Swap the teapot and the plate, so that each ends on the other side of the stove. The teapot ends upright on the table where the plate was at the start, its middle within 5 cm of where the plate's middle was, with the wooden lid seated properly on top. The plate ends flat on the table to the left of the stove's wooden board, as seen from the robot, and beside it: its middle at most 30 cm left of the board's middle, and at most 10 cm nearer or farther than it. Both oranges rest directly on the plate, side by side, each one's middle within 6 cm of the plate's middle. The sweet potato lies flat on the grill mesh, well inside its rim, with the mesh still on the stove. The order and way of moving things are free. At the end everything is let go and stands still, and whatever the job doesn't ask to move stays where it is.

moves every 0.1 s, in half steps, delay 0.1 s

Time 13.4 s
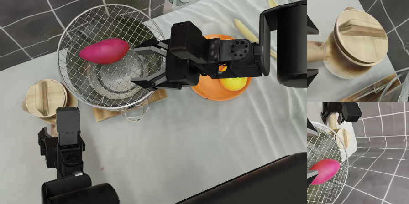C580 R493647293412546511512499599055e623623273 L439695265460576551591540511057e475648162

R549496456494528521488
R547494456494528521492
R543486461494528521486
R539480460494526521490
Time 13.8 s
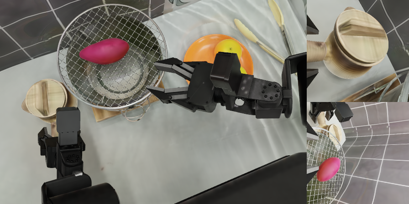C580 R502644287410532530533504594041e636619259 L439695265460576551591540511057e475648162

R537474461494526521486
R537476461494528521491
R534480464494524521488e517496444
R529484465492520519492
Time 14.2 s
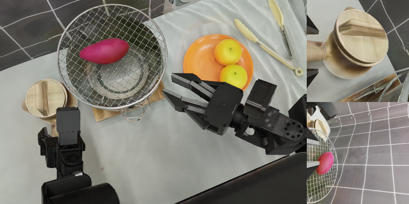C580 R509638281414518548550512586026e642615249 L439695265460576551591540511057e475648162

R521488477494516513493
R513494483496510507500
R505496491497504503500
R501498496
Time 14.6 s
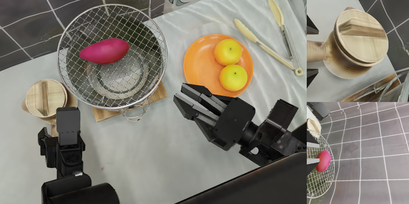C580 R513635277418512556557518580018e643615243 L439695265460576551591540511057e475648162

hold
hold
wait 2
R499504496502500499500e499504498
R497516491506496493500e497506495
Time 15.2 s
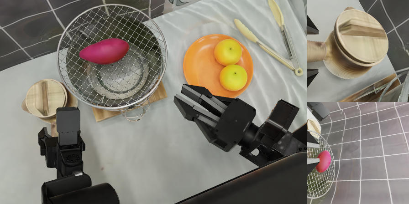C580 R513635277418512556557518580018e643615242 L439695265460576551591540511057e475648162

R493538481509492484500e498508493
R493556475515490477500e496508493
R495572467519486470500e494510492
R498590464524484463500e494512492
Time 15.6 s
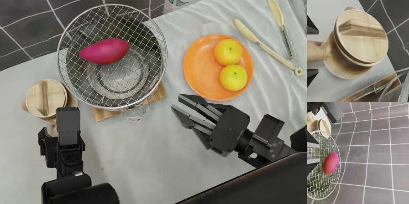C580 R512643273417518552553503584018e643617241 L439695265460576551591540511057e475648162

R506602466525484457500e493514489
R515614471526484454500e493514488
R527620479528484450500e491514487
R539622487531486447500e491514487
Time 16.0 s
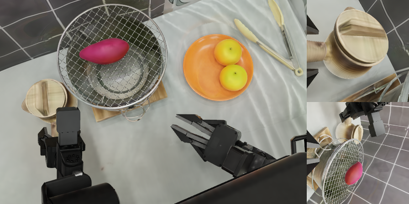C580 R515665267419534547539471587018e642619239 L439695265460576551591540511057e475648162

R551616496531488447500e491516487
R561608506531492447500e491516487
R569596514531496447500e489516486
R571580521530498448500e489516486
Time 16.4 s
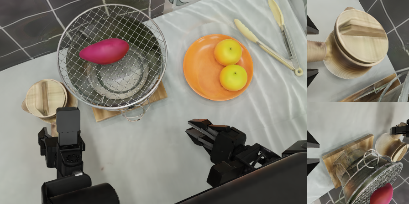C580 R526687268433552553515440579018e640622236 L439695265460576551591540511057e475648162

R573560528529500452500e489514488
R572544532528502456500e491512489
R567528533528504462500e491512489
R560514530524506468500e492512491
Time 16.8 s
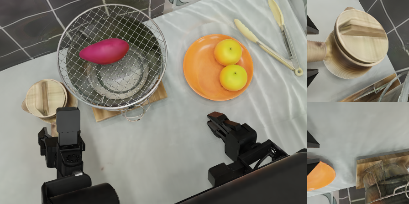C580 R541698275452559565492423563018e638625234 L439695265460576551591540511057e475648162

R551506524520506475500e492510493
R538498520518506480500e493508494
R529496515513504485500e493508494
R513498506506502493500e497504497
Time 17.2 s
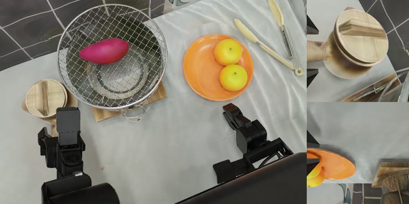C580 R551699280465555576480417552018e637626233 L439695265460576551591540511057e475648162

R506500502e498502499
hold
hold
hold
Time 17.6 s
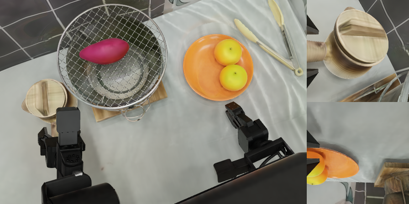C580 R553698281467554577479416550018e637626232 L439695265460576551591540511057e475648162

hold
L500500500500500500460
L500500500500500500460
L500500500500500500470
L500500500500500500475
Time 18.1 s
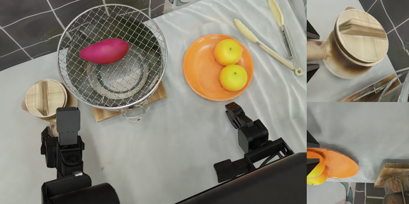C580 R553698281467554577479416550018e637626232 L439695265460576551591540511041e475648162

L497498491500502500475e481494488
L496498480500504500475e474488474
L493498469499508502490
L492498462499508502490
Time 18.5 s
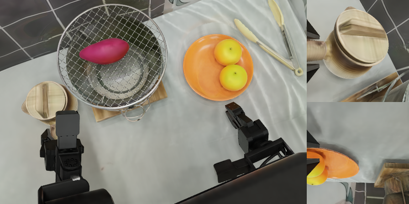C580 R553698281467554577479416550018e637626232 L439695263462576552591540509041e472646158

L492500458499510502490
L492500458500510500490
L491500460498508499490
L491500466498506501490
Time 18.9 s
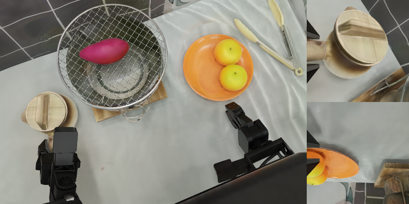C580 R553698281467554577479416550018e637626232 L437694256465576554592540503041e470640149

L493498473499506502490e480472469
L496500484e481480480
L496498486
L496498486500502500490
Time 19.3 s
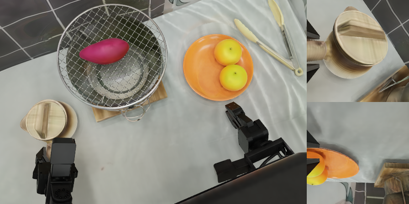C580 R553698281467554577479416550018e637626232 L437694251467577555592540499041e467635143

L496498486
L496498486500504500490
L498498487e486482483
L496500486
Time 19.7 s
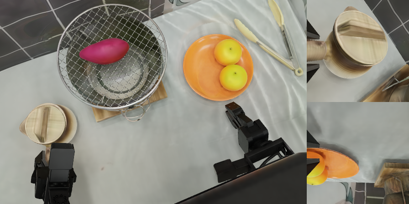C580 R553698281467554577479416550018e637626232 L436694249468577556592540498041e467633141

L496498493
L497498495
hold
hold
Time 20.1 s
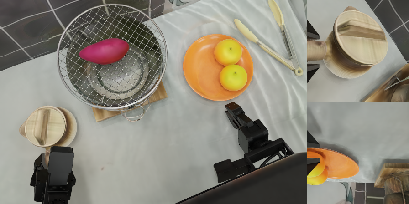C580 R553698281467554577479416550018e637626232 L436694247468577556592540497041e465631139

hold
hold
L498500501499502502540
L498498501499502502540
L500500500500500500540
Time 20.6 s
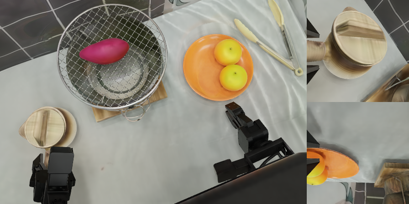C580 R553698281467554577479416550018e637626232 L436694247468577556591540497055e465631139

L502500501501500498540
L507490492500500500529
L511480483500500500518
L519462470501500498506
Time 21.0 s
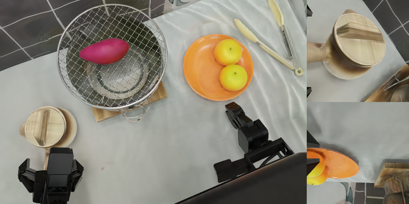C580 R553698281467554577479416550018e637626232 L436692247468576556591541497104e466629138

L524450461502498499500
L516464480509488498500
L512486502516480496500
L509496519523476494500
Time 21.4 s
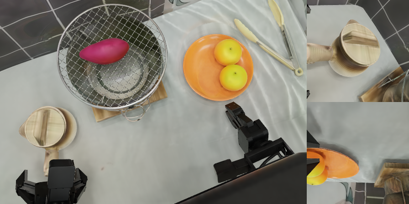C580 R553698281467554577479416550018e637626232 L439685243465573558591540504107e471623133

L508502521523474492500e544504505
L508502521525474493500e531506507
L507500525525476495500
L510502524525474493500
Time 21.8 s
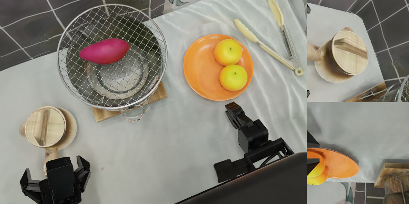C580 R553698281467554577479416550018e637626232 L440684247456563564590534528107e481624134

L508500528525474493500e526514516
L507502525525474493500e510516516
L508500529525476493500
L510502528525474493500
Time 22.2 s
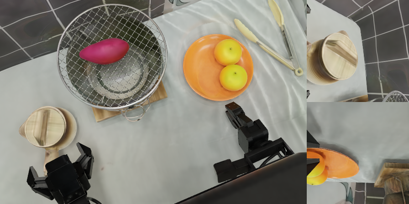C580 R553698281467554577479416550018e637626232 L440683252446553565583524550107e487627137

L508500528525474495500e508524523
L507504517516484496500e474518509
L507502517513492498500
L507500517514488496500
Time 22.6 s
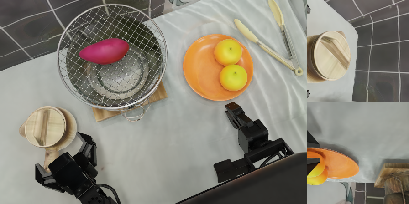C580 R553698281467554577479416550018e637626232 L441683256437546563575513565107e489631141

L508500515512486495500e485518514
L506500514511490497500e466518509
L506498516511494499500
L506500514511490497500
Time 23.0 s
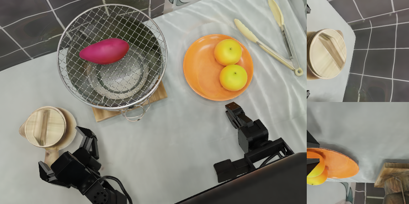C580 R553698281467554577479416550018e637626232 L441682259433542561569506572107e486634143

L506500514512488495500e480520517
L505502510507494498500e458516508
L505500510
L505500504
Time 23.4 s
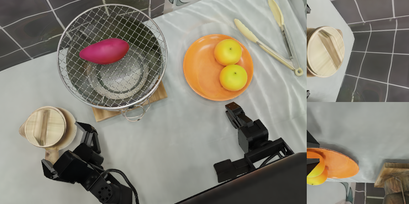C580 R553698281467554577479416550018e637626232 L442682260429539559564501577107e483636146

hold
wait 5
R498508501501506498500 L491508510
R496516505501510498500 L480516517
R489528507500516500500 L470520524e451526523
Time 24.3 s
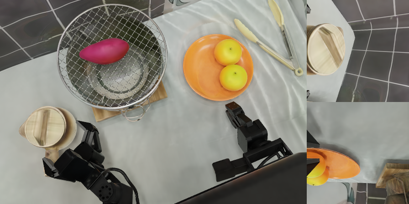C580 R553699281469554578480416550018e635628231 L442684262430539560565500576107e481637147

R492536514500522500500 L465522527e438526527
R491526522500520500500 L465516533
R494514525502516501500 L471514529
R499504518502510501500e482514482 L478508516e457512518
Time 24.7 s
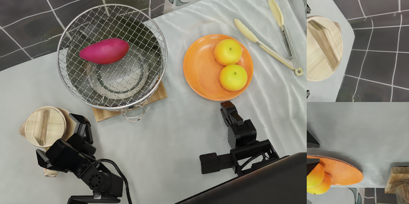C580 R551705284479555581486416553018e628635227 L436688267430539560565500576107e473642151

R499502516500506500500 L481506513e449508516
R502506513498506499500 L484506518
R500504515500506500500 L485508516
R498502514500506500500 L486506512
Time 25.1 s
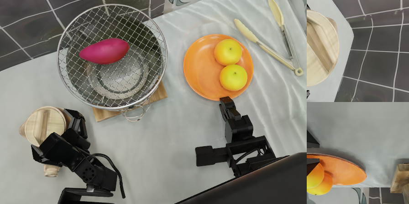C580 R550706287483555582489416553018e625638225 L432689270430539560565500576107e466644154

R500502508e491506483 L489502507e474502509
R500502508500504500500e489504480 L495500503e471500506
R505506506500506500500
R501502511
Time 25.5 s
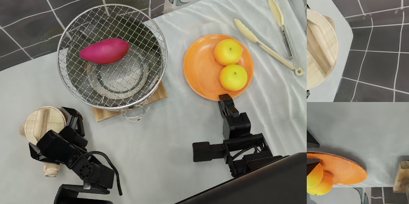C580 R550706289486554583491416554018e622639223 L431690271430539560565500576107e463644156

R501502511501506498500
R500502513501506498500
R497502510 Le484500504
R501502504e498500487 Le484500504
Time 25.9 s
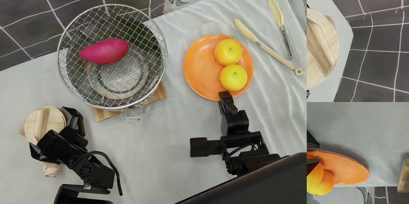C580 R550707290489554583492416553018e620641222 L431690271430539559565500576107e463644156

Re498498485
R503502497
hold
hold
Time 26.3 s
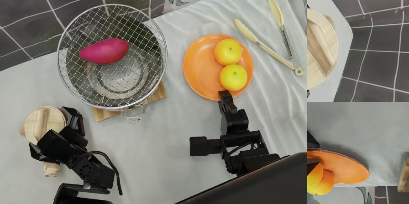C580 R550707291489554584492416553018e620641221 L431690271430539560565501576107e461644156

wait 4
L498500501500500500464
L498500499500500500464
L500500500500500500470
L500500500500500500470
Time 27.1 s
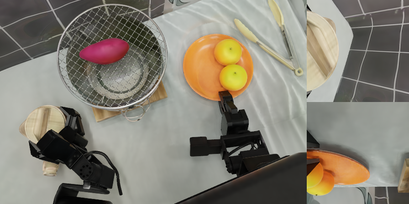C580 R550707291489554583492416553018e620641221 L431690271430539560565500576102e461644156

L498490499500500500469
L497480497
L493456496
L489438495
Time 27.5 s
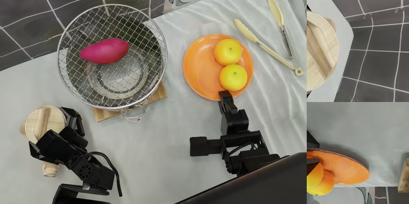C580 R550707291489554583492416553018e620641221 L431688270430540559565501576102e460643155

L487416496
L487406494
L489396497
L492398498
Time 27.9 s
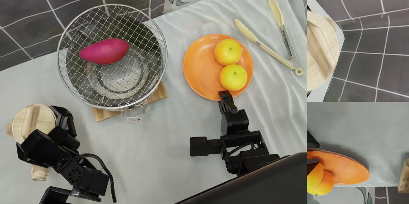C580 R550707291489554583492416553018e620641221 L429674269430540559565501576102e456640152

L494410500e501498498
L493424502e506502502
L494446500
L494458500
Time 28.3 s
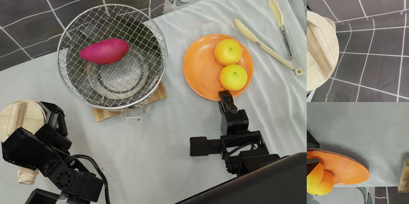C580 R550707291489554583492416553018e620641221 L429659269430540560565501576102e455639151

L496476501
L495486503
L496492501
L496492501
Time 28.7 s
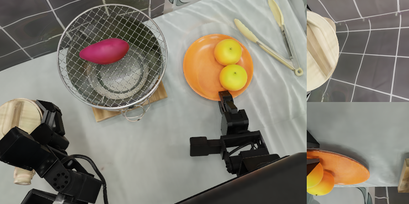C580 R550707291489554583492416553018e620641221 L429656269430540560565501576102e455640152

L496492501
L496492501
L498494501
L498496499
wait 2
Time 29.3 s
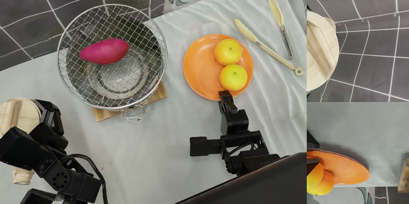C580 R550707291489554583492416553018e620641221 L428655269430539560565501576102e455640152

R500500500500500500482
R500500500500500500482
R500500500500500500491
hold
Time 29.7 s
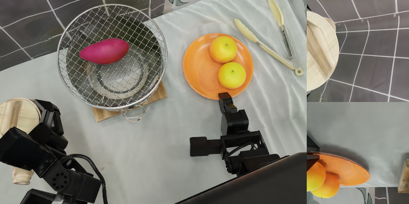C580 R550707291489554583492416554005e620641221 L428655269430539560565501576102e455640152

R499492502500500500495
R499484502500500500495e502496488
R499476502e504494487
R502476499
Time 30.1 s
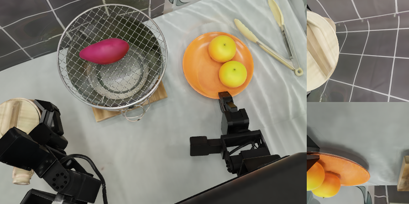C580 R550705291489554583492416554005e620640220 L428655269430539560565501576102e455640152

R502478501
R500482500
R498490499
R499494502e500498492
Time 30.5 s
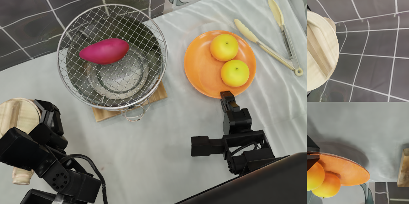C580 R550701291489555583492416554005e621640219 L428655269430539560565501576102e455640152

Re498498491
hold
hold
hold
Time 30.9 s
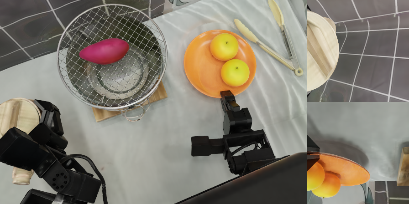C580 R550701291489554583492416554005e621639219 L428655269430539560565501576102e455640152

hold
R502500494500496500495
R503500489500492500495
R510500480500484500495
R512498472500480500495
R520500462500472500495
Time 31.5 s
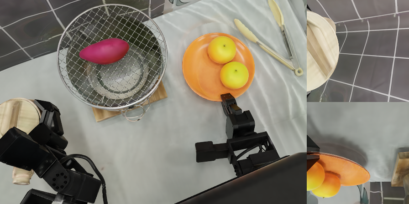C580 R551701288482554582488416553005e626635219 L428655269430539560565501576102e455640152

R518500453500466500495
R526500449499464498495
R524500447498462499495
R524500447500460500495
